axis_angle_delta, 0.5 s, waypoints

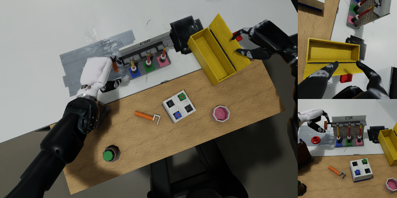R 519 -231 205, 34 47 -82, 84 25 49, 35, tips 5 94 178, 6 147 193, -8 97 125, -27 96 127, -46 99 126. L 548 152 197, -1 -66 -75, 91 -32 27, 44, tips 37 90 158, 40 157 167, 38 104 105, 57 107 99, 74 111 95. Camera 339 122 841, 15 -5 -99, -30 -95 0

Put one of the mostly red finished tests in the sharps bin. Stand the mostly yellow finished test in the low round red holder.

right position: 1.3 8.8 -4.5; rotation: -0.68 -0.68 0.28 51.1; gripper: 3.3
left position: -3.8 -2.7 -5.1; rotation: 0.69 -0.56 -0.46 49.5; gripper: 4.2
